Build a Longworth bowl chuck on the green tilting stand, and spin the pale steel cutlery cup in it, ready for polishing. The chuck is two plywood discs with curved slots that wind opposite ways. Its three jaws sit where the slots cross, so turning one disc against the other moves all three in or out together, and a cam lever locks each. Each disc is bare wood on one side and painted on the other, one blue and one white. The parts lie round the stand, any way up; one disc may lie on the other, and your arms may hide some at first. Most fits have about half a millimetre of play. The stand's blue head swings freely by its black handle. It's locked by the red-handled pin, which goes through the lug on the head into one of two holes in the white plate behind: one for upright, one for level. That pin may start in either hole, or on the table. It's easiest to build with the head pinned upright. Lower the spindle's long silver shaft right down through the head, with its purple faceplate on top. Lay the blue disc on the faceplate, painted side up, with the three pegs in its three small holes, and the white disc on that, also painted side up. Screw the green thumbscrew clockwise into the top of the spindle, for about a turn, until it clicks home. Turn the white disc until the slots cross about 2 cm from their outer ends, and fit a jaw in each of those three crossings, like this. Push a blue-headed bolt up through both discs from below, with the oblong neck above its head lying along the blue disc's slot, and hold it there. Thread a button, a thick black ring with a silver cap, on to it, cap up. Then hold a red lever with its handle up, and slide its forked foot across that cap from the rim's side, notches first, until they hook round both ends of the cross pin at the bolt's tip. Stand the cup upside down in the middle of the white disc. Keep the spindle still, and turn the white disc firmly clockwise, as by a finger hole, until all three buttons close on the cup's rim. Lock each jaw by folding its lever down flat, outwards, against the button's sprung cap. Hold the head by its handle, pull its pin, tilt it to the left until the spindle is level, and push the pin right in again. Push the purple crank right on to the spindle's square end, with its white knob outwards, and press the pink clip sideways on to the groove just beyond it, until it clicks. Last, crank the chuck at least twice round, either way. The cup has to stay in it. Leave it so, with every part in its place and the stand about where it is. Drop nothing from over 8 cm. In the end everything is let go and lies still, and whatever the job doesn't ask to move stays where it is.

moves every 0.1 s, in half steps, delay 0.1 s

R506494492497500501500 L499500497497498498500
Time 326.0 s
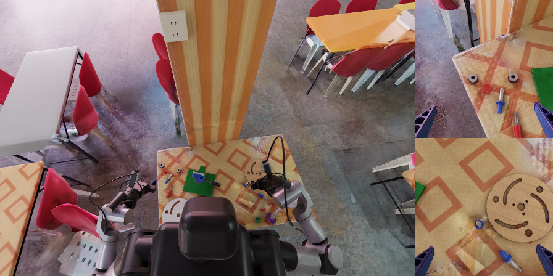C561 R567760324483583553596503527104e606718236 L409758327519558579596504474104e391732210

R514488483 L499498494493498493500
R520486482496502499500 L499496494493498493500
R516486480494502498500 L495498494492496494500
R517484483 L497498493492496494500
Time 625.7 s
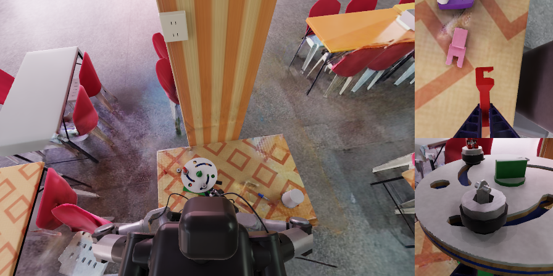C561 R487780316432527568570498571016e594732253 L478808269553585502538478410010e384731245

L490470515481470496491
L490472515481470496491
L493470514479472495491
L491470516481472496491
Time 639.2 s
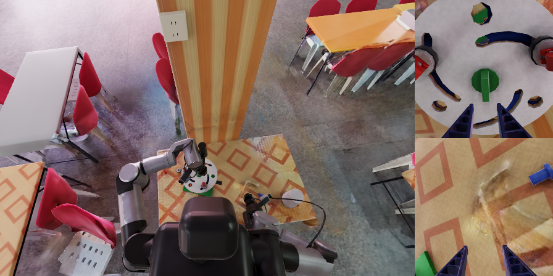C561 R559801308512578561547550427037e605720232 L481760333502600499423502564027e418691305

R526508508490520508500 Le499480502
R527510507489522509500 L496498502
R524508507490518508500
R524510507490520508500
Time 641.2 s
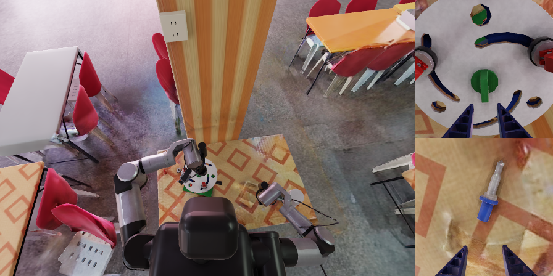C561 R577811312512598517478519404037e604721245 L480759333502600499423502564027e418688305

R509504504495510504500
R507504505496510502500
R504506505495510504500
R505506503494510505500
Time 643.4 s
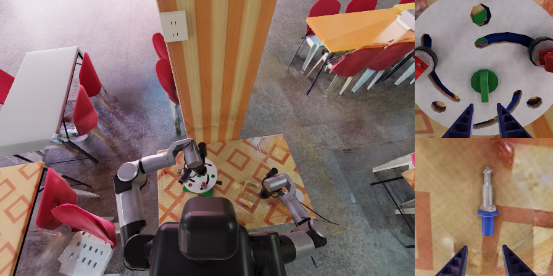C561 R581815315502600500453501412037e600725254 L481760333502600500423502564027e418688305

L499528497498500503500
L499522497
L498518499
L500516500
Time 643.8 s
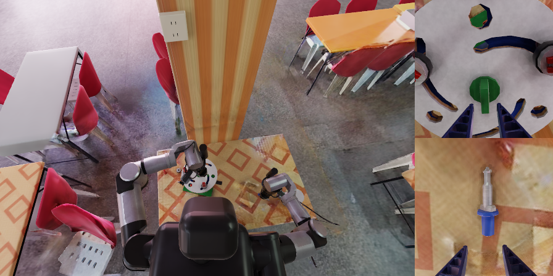C561 R581815315502600500453501412037e600725253 L480765333501600499423501564027e419690305

L501514498
L500512500
L500512500
L500510500
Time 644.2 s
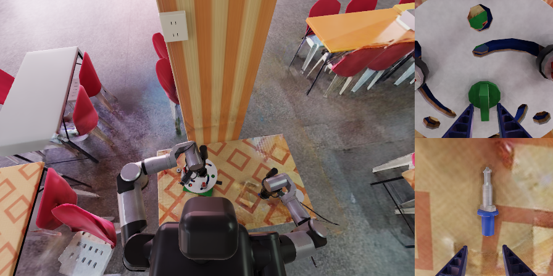C561 R581815315502600500453501412037e600725253 L481767333501600499423501564027e419691305

L500508500
L500506500
L501506498500502500480
L500504500500502500480
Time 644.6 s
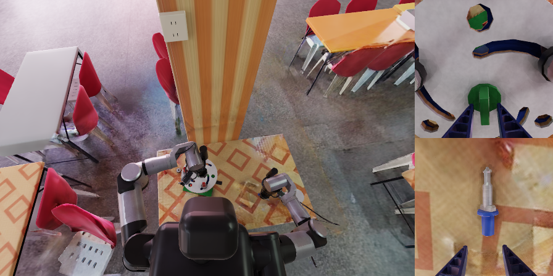C561 R581815315502600500453501412037e600725253 L480768333501600499423501564016e419692305

L501502498500500500490
hold
hold
hold
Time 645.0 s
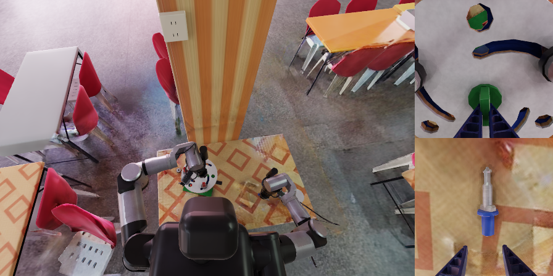C561 R581815315502600500452501412037e600725253 L481768333501600499423501564009e419692305

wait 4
L498500499500534500500
L498500499500568500500
L497502501500576500500
L497502501500574500500
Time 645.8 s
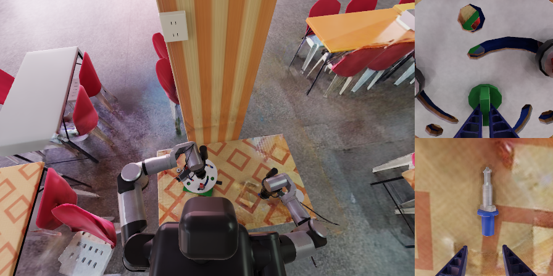C561 R581815315502600500452501412037e600725253 L481768333501600499456501590009e419692305

L497500501500574500500
L497500501500574500500
L499502502503574499500
L499502502503574499500
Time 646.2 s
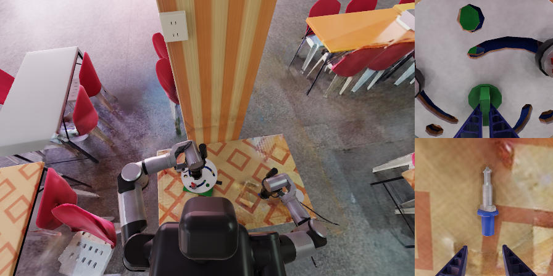C561 R581815315502600500452501412037e600725253 L481768333501600500513500599009e419692305

L498500503502574501500
L498500503500574500500
L498500503500574500500
L498500503502574501500
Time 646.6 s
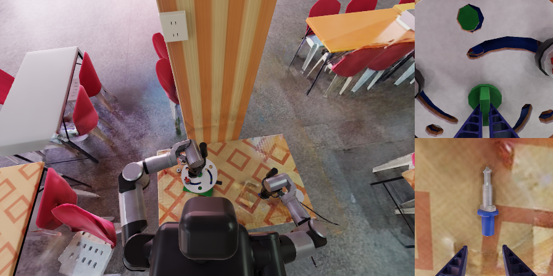C561 R581815315502600500452501412037e600725253 L481768333501600500566500575009e421691305

L498502503503576499500
L498502503503576499500
L499500504502540501500
L499500504500506500500
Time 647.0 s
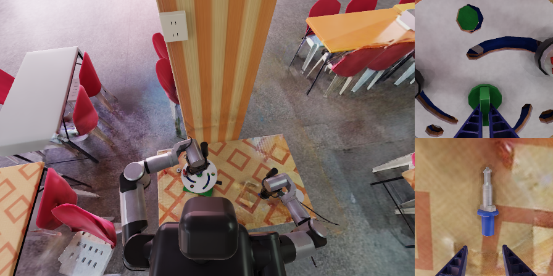C561 R581815315502600500452501412037e600725253 L481768332501600500593499536009e422691305

L499500504
hold
hold
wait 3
R498512499 L499500504500500500516
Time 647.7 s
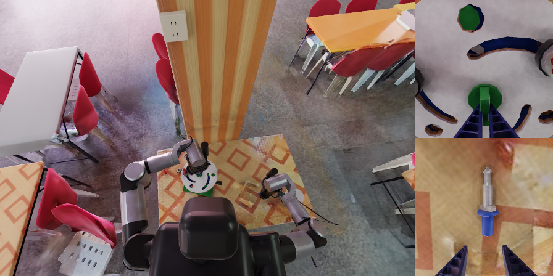C561 R581815315502600500452501412037e600725254 L481768332501600500593499537009e422691306

R498524496498500499500 L499500504500500500516
R497526493 L499500502502500501509
R499518497 L499488502
R501514498 L499476502
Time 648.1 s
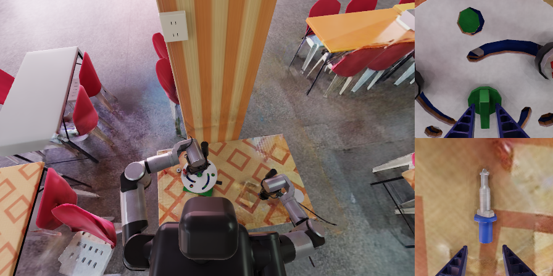C561 R581820314502600499452500412037e599727254 L481767333501600500593499536023e422690306

R500514500 L498468503
R498516499 L499466502
R500516500 L499466502
R500512500 L499472502
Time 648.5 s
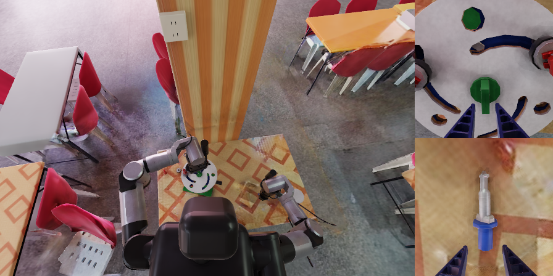C561 R581823314502600499452500412037e598728254 L480762333501600500593499536023e422688306

R500512500 L494474505
R500516500 L489474509499500497500
R500518500 L486472513
R500518500 L486472513501500498500
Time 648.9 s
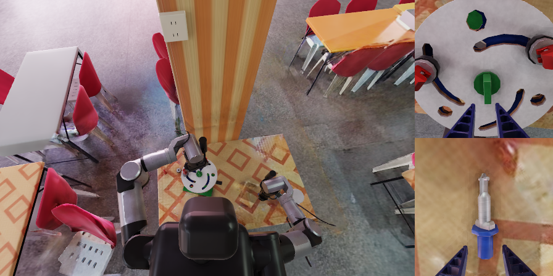C561 R581826314502600499452500412037e597729254 L478757334501600500593499536023e420685305

R500514500 L490476510e490474498
R500508500 L486484513502502497531e486476495
R499504502 L479488520504502498531
L477488518502502497518
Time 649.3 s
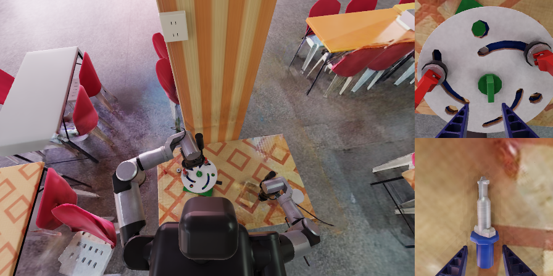C561 R581827314502600499452500412037e596730254 L475754337503600502594497535052e418682305

R500504500 L479486517
R500504500 L477486518502502497500
R500502500498500499463 L479490520502504497500
R499502502498500499463 L479494520502502497500
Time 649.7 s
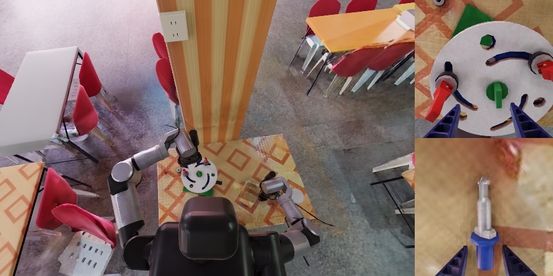C561 R581828314502600499452500412022e596730255 L471752340505600503595495532054e414681303

R499500502500498500478 L479494520503502495500
R498500499500498500485 L478494521503504495500
R499500497500500500485 L478494521
R499502497500500500485 L478494521502502497500
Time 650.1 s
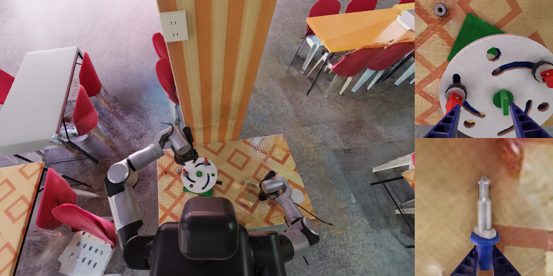C561 R581828314502600499453500412015e596730255 L467752344507600504595492529054e411681302

L483494517503502495500
R500490500 L483498517505502496500
R500478500 L479498520504504498500
R500472500 L476500520504504498500
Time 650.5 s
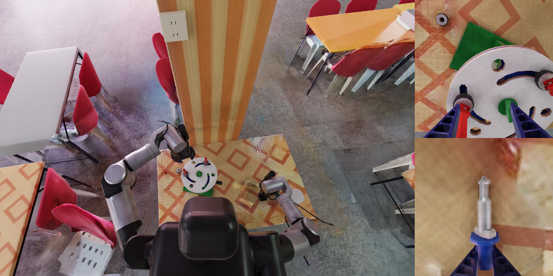C561 R581826314502600499453500412015e596729254 L463751347509599507596489526054e408681301

R500472500 L478500521505504496500
R500472500 L476500520503504495500
R500472500 L478498521503504495500
R500472500 L478498521505502496500
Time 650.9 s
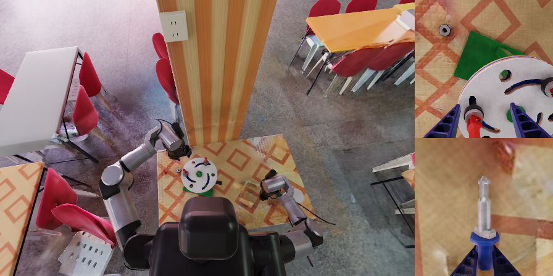C561 R581820314502600499453500412015e598727254 L458752351512599509597486521054e406682300

R500482500 L486498513
R501494503 L484502513504502498500
L480504518504506498500
L475506519504506498500
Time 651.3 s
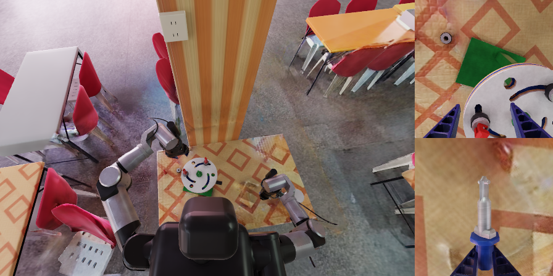C561 R581818314502600499453500412015e599726254 L455753354514598511597484518054e404683299

L476506520507504497500
L476506520507504497500
L477504518505506496500
L477504518505504496500
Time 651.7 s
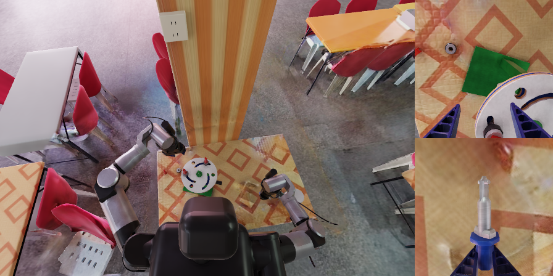C561 R581818314502600499453500412015e599726254 L451755358516598514598482512054e401684298

L484502513
L486506510503504499500
L483510515506506499500
L477514516507506500500
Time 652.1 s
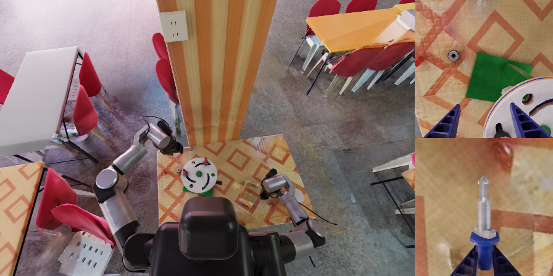C561 R581818314502600499453500412015e599726254 L448757360518597516598481508054e400685297

L477512516508506498500
L478512514507506497500
L478514514506506499500
L478514514506506499500
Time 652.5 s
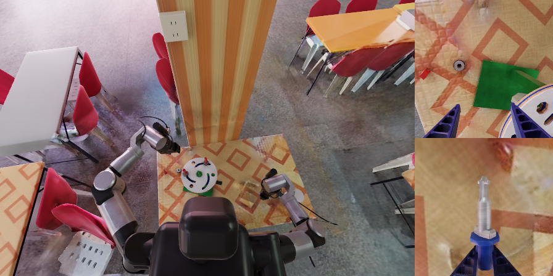C561 R581818314502600499453500412015e599726254 L443760363520596520598480502054e397687296

L485506511
L487508508504504501500
L486516510507508500500
L481522506506508499500
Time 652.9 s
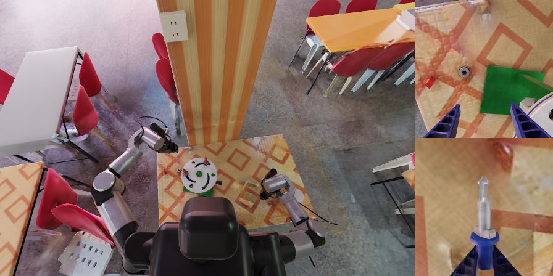C561 R581818314502600499453500412015e599726254 L440763365521595523598480496054e396689295

L481520506506506499500
L482518509507506500500
L482520509507508500500
L484520506507508500500
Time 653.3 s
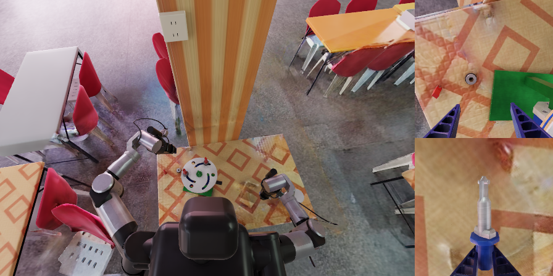C561 R581818314502600499453500412015e599726254 L437768366522594526597480489054e393691293

L485520504507506500500
L489522502506508502500
L490524500506508502500
L488526499506508502500
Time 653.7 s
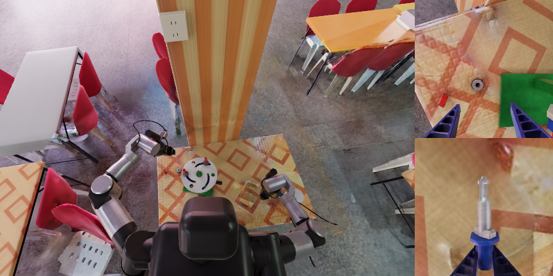C561 R581818314502600499453500412015e599726254 L435773367523593529597481483054e392693291

L487526498506508502500
L487526501506508502500
L486526500506508502500
L490526498504506501500
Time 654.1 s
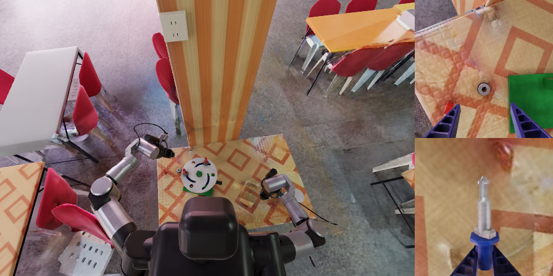C561 R581818314502600499453500412015e599726254 L433778367524592532596483476054e390696289

L492526494504506501500
L495526494506508502500
L493528493505508503500
L492528494505508503500
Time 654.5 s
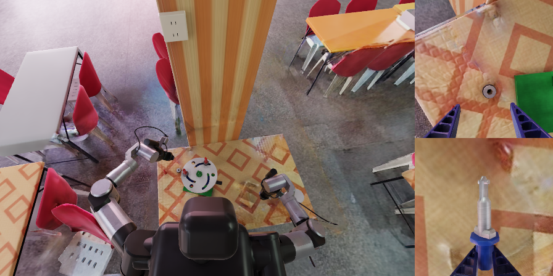C561 R581818314502600499453500412015e599726254 L432784366525591534594485470054e389698288

L493528495505508503500
L495528494504508501500
L499516494
L499516494502502501500
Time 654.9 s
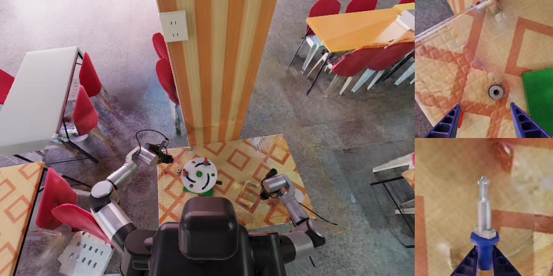C561 R581818314502600499453500412015e599726254 L431789365525590536593488465054e388701286

L501520496505506503500
L501528488503508502500
L502528490503508502500
L501528491503506502500
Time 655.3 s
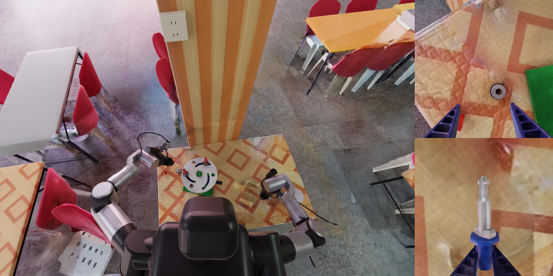C561 R581818314502600499453500412015e599726254 L431794363525589537591491461054e388703285

L501528491504506501500
L500528490506508502500
L500516493
L503516492502504501500
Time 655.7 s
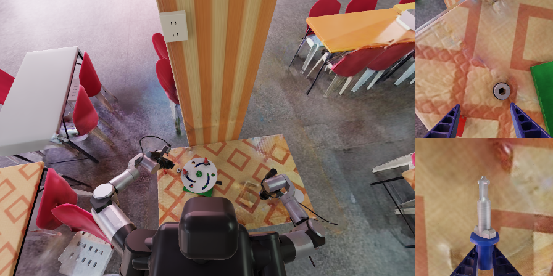C561 R581818314502600499453500412015e599726254 L431799361526588539590493456054e388705284

L505520493503506502500
L506528487502506501500
L506526487502506501500
L502526490503506502500
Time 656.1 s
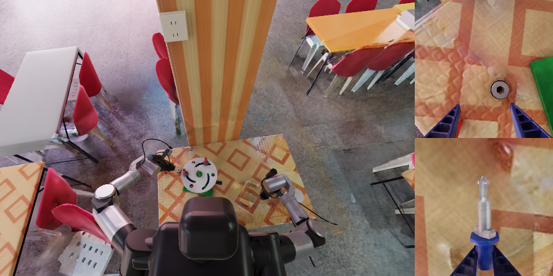C561 R581818314502600499453500412015e599726254 L432804360527588540588495453054e388708283

L502526490503506502500
L504524491503506502500
L502516494
L502514494
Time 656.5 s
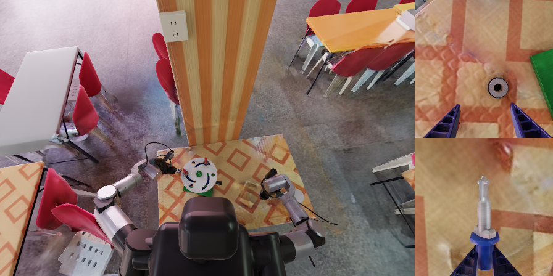C561 R581818314502600499453500412015e599726254 L433809358527587541586497449054e388710282

L503516495502502501500
L503516495
L502514494502502501500
L502512497
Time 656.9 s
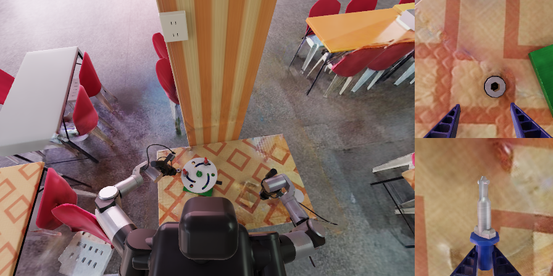C561 R581818314502600499453500412015e599726254 L434811357527587541585498448054e389712282

L503512495
L502510497502502501500
L499510497
L502508497
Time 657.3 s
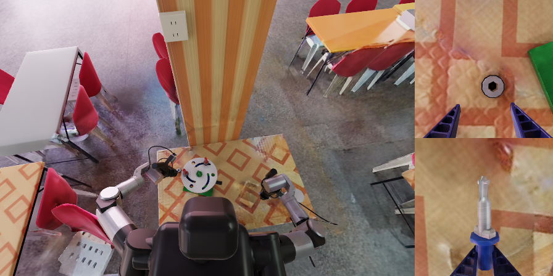C561 R581818314502600499453500412015e599726254 L435814355528587541584499446054e389713282

L501506498
L501506498502502501500
L501508498
L501506498
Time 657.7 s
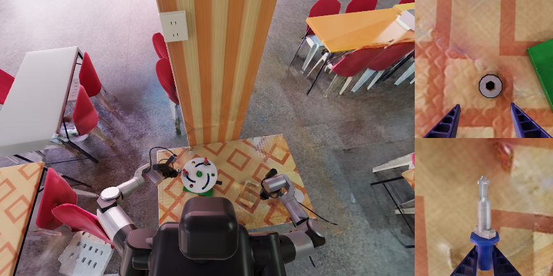C561 R581818314502600499453500412015e599726254 L436815355528587542584500445054e390714282

L498506499
L498506499
L499506497
L501506498502502501500
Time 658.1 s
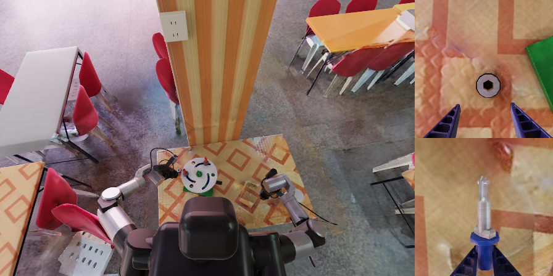C561 R581818314502600499453500412015e599726254 L436816354528587542584500445054e390715281

L501506498
L501508498
L500506500
hold
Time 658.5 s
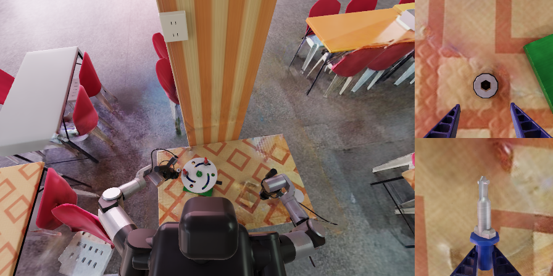C561 R581818314502600499453500412015e599726254 L437818354528586542583500444054e391716281

hold
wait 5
L507520507500504500500
L514538515498508499500
L514546522
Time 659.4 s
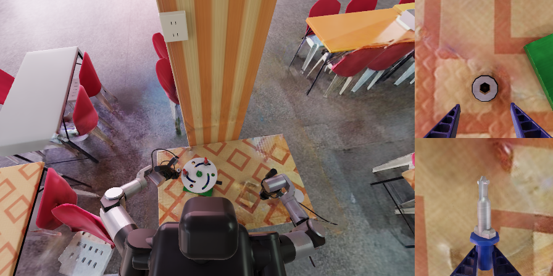C561 R581818314502600499453500412015e599726254 L439822355530587540581499442054e394718283

L508544527
L503526514
L497508508
L499504504
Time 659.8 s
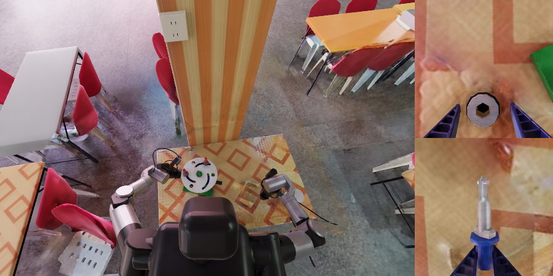C561 R581818314502600499453500412015e599726254 L440828358529587540581500442054e400722285

L503502502500500500460
L501498503500500500460
L501498503500500500460
L501498503500500500468
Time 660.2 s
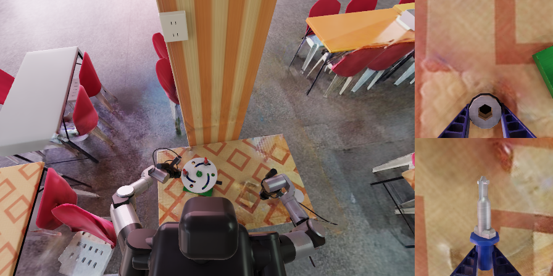C561 R581818314502600499453500412015e599726254 L440828358529587540581500442033e401723285

L500498500500500500468
L500498500500500500468
L500458500
L499418502
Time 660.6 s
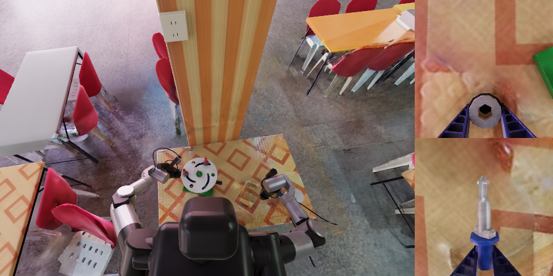C561 R581818314502600499453500412015e599726254 L439826358529587540582499443033e400721285

L504440505
L510482500
hold
hold
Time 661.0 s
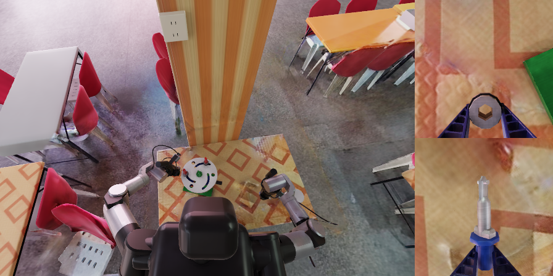C561 R581818314502600499453500412015e599726253 L440818359529587541581500442033e395716285

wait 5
R497496498501498498490 L491492496
R494494498505494496490 L483484493500504500490
R493494495506492495490 L480480494
R492494494508492496490 L483478493500504500490
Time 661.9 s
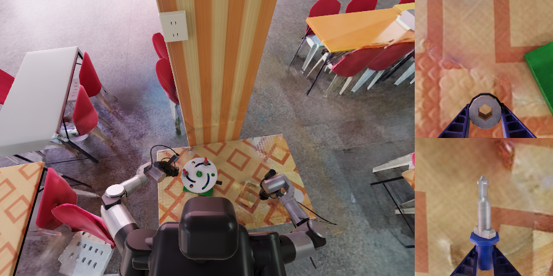C561 R580817314505600502455504411015e600726252 L437816357530587540580500441033e392713284

R493494495508492496490 L486478493500506500490
R493494495506492495490 L485478494
R492494497505492496490 L486480495501504498490
R491496496507492497490 L489478495501506498490
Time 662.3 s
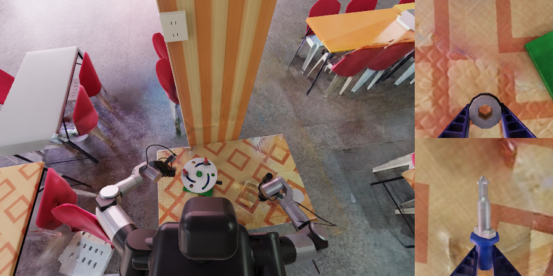C561 R578816314507599507461509409016e601725249 L433812355531587538578500438033e388710282

R492496497508494496490 L488476492501506498490
R489496495506492495490 L491474492501506498490
R491496496506492495490 L491476489500506500490
R491496496507492497490 L492474490500506500490
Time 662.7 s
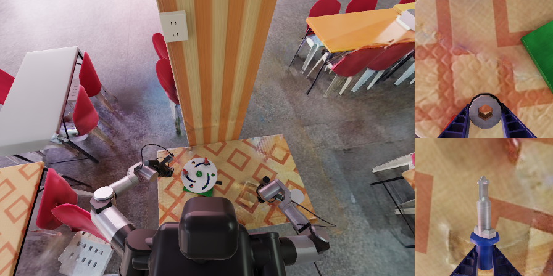C561 R577815313511599513466516407016e602725247 L431807353533587537575500434033e385706280

R491496496507492497490 L492474490501506498490
R492496497506494495490 L493476493501506498490
R491496496506494495490 L494476491500506500490
R491496496505492496490 L498474489500506500490
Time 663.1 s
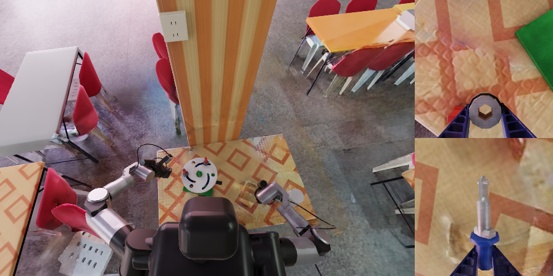C561 R575813313513597519471522407016e602725245 L428803350535587535572499431033e381703278

R488496496507492497490 L500472490501506498490
R490496498508492496490 L500472490501508498490
R489496495506492495490 L498472489503508499490
R488496496506492495490 L498472489500506500490
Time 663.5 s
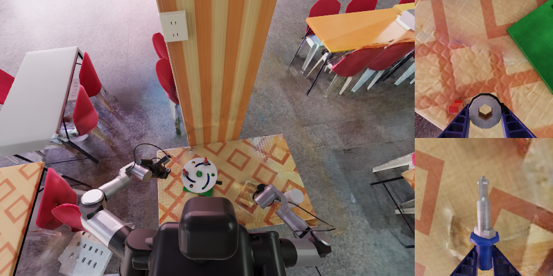C561 R573812313515596524477527407016e602725243 L428797347536587534569500427033e379699276

R490498498507492497490 L500474490500506500490
R489498495507492497490 L503474492501508498490
R491496496505492496490 L505474489501508498490
R488496496505492496490 L505472489501508498490
